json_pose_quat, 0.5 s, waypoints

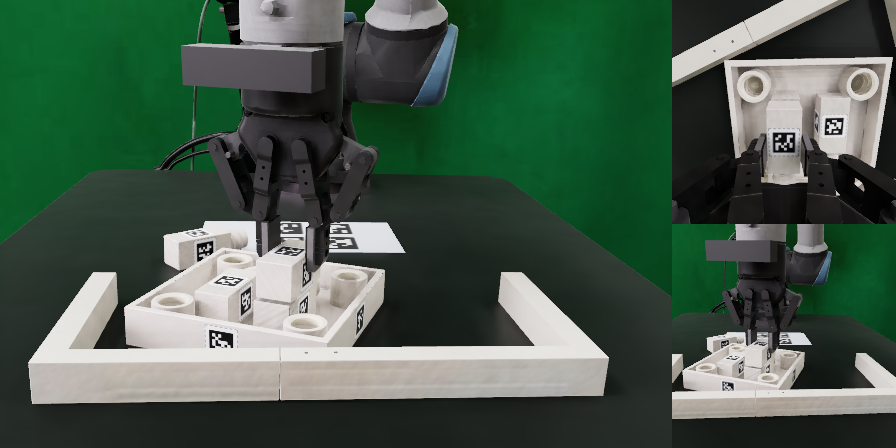R 551 -46 74, -5 2 -100, -41 -91 0, 28. Camera 1080 -62 239, -96 9 -27, 8 100 4
{"arm": {"position": [0.551, -0.046, 0.074], "rotation": [0.007, -0.978, 0.207, 0.025], "gripper": 0.028}}

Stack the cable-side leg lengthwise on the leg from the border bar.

{"arm": {"position": [0.551, -0.046, 0.072], "rotation": [0.007, -0.978, 0.207, 0.026], "gripper": 0.040}}
